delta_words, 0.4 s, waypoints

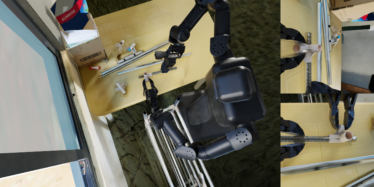R 162 1350 529, -26 93 -27, -21 22 95, 20. L 43 1361 453, -22 30 93, 97 -2 24, 27. Camera 1382, 0 97 25, 100 0 0

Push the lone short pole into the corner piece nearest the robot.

R left 21 down 2 near 6 tipright 1 close 20 L right 1 tipaway 0 close 27
